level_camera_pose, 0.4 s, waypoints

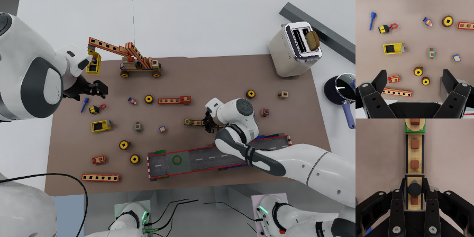R 160 898 186, -26 96 2, 8 0 100, 31. L -305 562 209, -3 100 2, 99 2 10, 87. Camera 934, 1 97 23, 100 -1 0
R540725297474596502508500600031 L424641302497600502599502510087

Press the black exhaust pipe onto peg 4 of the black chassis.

R540725297474597502508500600048
